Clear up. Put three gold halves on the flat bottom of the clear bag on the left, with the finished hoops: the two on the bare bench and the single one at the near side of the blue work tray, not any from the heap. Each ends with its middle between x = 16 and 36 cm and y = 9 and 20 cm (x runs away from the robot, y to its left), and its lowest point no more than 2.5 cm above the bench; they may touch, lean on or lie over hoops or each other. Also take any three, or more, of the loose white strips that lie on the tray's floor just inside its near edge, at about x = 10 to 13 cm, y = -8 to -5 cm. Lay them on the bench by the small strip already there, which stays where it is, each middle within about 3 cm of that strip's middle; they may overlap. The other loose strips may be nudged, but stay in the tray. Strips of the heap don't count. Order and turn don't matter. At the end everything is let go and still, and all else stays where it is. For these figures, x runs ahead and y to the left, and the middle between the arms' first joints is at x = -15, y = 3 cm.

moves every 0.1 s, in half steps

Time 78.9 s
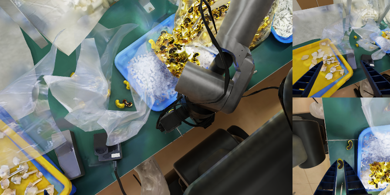C579 R528711282498600498445501584016e559609331 L431664226478557579596498528102e507641157

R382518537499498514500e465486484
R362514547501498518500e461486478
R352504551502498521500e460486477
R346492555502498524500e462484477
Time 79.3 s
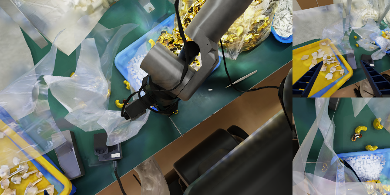C579 R500713291485599497443494582016e552607327 L431664226478557579596498528102e507641157

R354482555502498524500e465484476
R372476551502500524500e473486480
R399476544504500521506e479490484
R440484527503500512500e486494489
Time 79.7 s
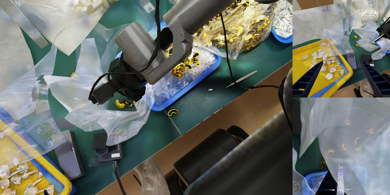C579 R477709300470595498444484581010e547604324 L431664226478557579596498528102e507641157

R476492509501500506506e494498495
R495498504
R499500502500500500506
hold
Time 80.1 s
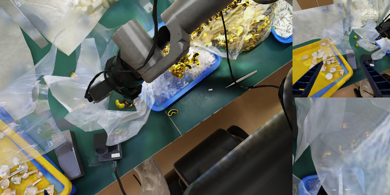C579 R475709300469595498444484581006e547604323 L431664226478557579596498528102e507641157

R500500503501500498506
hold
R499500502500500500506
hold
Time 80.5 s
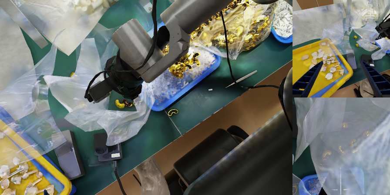C579 R475709300469595498444484581001e546604323 L431664226478557579596498528102e507641157

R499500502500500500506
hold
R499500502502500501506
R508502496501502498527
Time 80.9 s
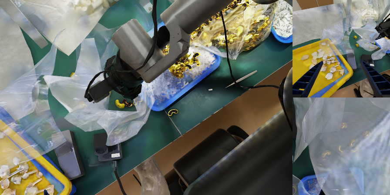C579 R475709301469595498444483581000e546604323 L431664226478557579596498528102e507641157

R521504488499502494527
R527504488499502492516
R527504488502502491500
R524504491502502491500
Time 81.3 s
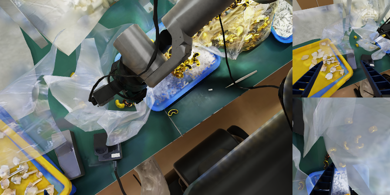C579 R480710298475597499445487583026e546604323 L431664226478557579596498528102e507641157

R522504487500500493500e508514503
R520502490501502496500e509516504
R520504487498502496500
R516506492499502494500
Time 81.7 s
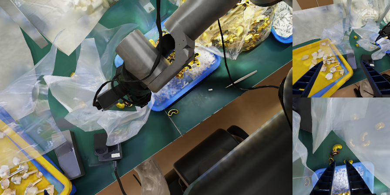C579 R484710296478598499445489583026e547605323 L431664226478557579596498528102e507641157

R515506494
R513506492501500496500
R515506494
R512506494500500497500
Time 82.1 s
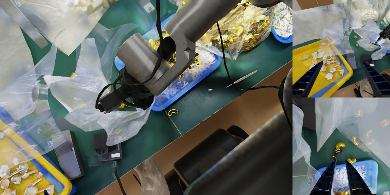C579 R487711294480598499445490583026e547606323 L431664226478557579596498528102e507641157

R511506496500502497500
R512506497501502496500
R511504496e506514499
R509504494e507514500
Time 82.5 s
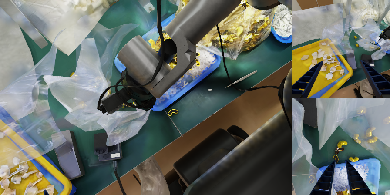C579 R489712294482598500446490583026e547607323 L431664226478557579596498528102e507641157

R508504493497502498500
R507502498
R506502499501502498500
R507502500
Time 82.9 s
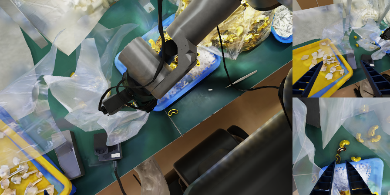C579 R490712293483599499447492584026e547608323 L431664226478557579596498528102e507641157

R508504496500500497500
R510504497
R508504499501500496500
R508504499
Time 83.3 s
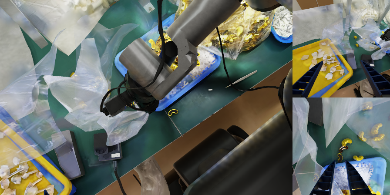C579 R491713292486599499446493584026e547608323 L431664226478557579596498528102e507641157

R504504498
R504502498
R504502498
hold
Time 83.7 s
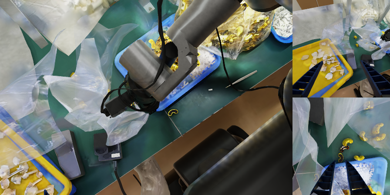C579 R492713292486599499446493584026e547608323 L431664226478557579596498528102e507641157

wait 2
R499512502
R497524500
R494528498
R496520499
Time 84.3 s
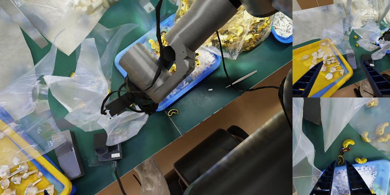C579 R491717292486599499446493584026e547611321 L431664226478557579596498528102e507641157

R497518500
R497520500
R498514499
R500510500e507518498
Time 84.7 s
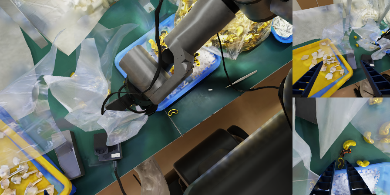C579 R491720292486599499446493584026e547613320 L431664226478557579596498528102e507641157

R497510500e507520498
R500506497498502499495
R498500499500500500495
R498500499500500500492
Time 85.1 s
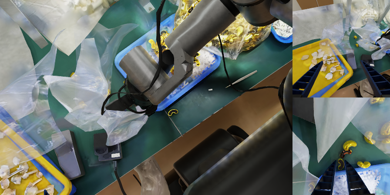C579 R491721292486599499446493584022e547615320 L431664226478557579596498528102e507641157

R500500500500500500492
R500500500500500500492
R500500500500500500493
R500500500500500500493
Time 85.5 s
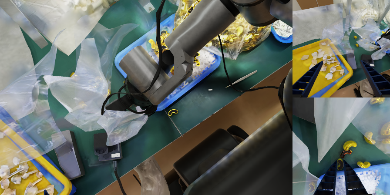C579 R491721292486599499446493584015e547615320 L431664226478557579596498528102e507641157

R500500500500500500495
R500500500500500500506
R500490500
R500480500
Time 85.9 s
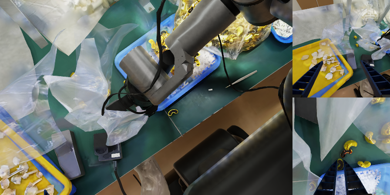C579 R491720291486599499446493584015e547614320 L431664226478557579596498528102e507641157

R496470502
R496468502
R496468502
R498474503
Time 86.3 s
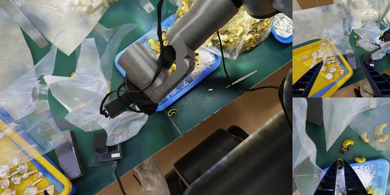C579 R491715291486599499446493584015e547611322 L431664226478557579596498528102e507641157

R498486503
R499496502
hold
hold
R483500510499500504500e498496499
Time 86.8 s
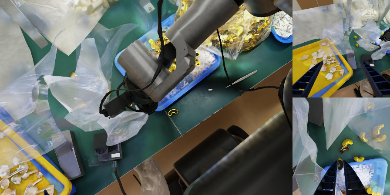C579 R491714291486599499446493584015e547610322 L431664226478557579596498528102e507641157

R445504526499494514500e492490497
R415504546502490524500e488484493
R429498544504494521500e489486494
R468498526503498510500e494494498
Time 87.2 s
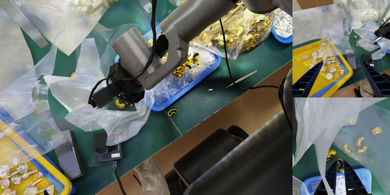C579 R478714298473596499444485581015e546608321 L431664226478557579596498528102e507641157

R491500506
hold
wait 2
R500512500
R500522500
